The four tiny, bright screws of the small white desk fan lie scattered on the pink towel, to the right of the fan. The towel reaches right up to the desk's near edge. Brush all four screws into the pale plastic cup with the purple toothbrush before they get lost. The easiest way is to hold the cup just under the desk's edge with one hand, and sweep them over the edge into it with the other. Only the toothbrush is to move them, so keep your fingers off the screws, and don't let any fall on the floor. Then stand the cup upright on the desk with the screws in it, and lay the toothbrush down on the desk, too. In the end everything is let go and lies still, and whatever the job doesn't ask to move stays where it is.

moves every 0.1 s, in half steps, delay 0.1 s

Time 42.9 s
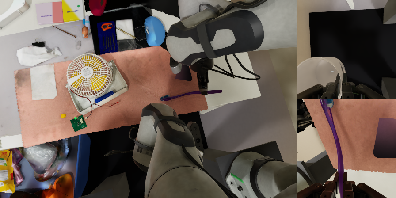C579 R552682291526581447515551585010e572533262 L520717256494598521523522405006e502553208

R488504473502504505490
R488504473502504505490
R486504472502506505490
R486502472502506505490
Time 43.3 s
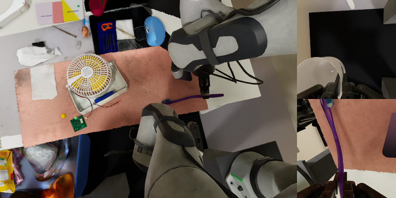C579 R553682287527580447514551585010e573532261 L520717256494598521523522405006e502553208

R486502472502506505490
R485502471502506505490
R483502470502508505490
R483502470502508505490
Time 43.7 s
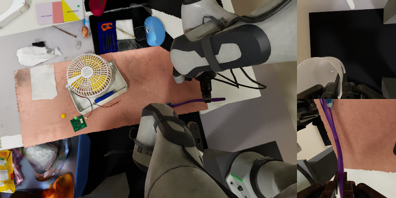C579 R554682284527580447514551585010e573531259 L520717256494598521523522405006e502553208

R483502470502508505490
R483502470502508505490
R483502470502508505490
R481502469502508505490
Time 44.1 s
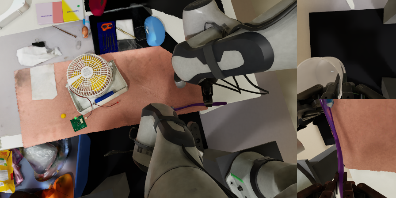C579 R555682280527580447514551585010e574530257 L520717256494598521523522405006e502553208

R481502469502508505490
R481502469502508505490
R483500470502508505490
R483500470502508505490
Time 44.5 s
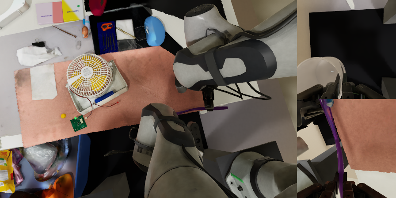C579 R556682276527580447514551585010e574529255 L520717256494598521523522405006e502553208

R482500472504508506490
R482500472504508506490
R479500479504508506490
R478500486502508505490
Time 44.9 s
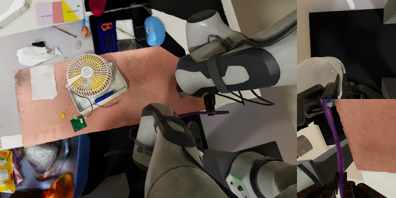C579 R557683272527580447514551585010e575528253 L520717256494598521523522405006e502553208

R476480496502508505490
R475462502502508505490
R450464519503506503490 L487500499
R431470532 L477500496
